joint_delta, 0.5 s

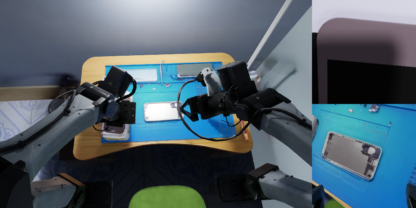R joints 23 71 42 -32 -20 11, 246 -102 97, 29 50 -81, 36 -85 -40, 88. L joints -30 83 50 -45 -3 -26, 240 142 52, 19 -5 -98, -7 -100 3, 84. Camera 5 38 737, 36 -3 -93, -5 -100 1

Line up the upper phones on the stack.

R500500500500500500499 L496510485512483494460
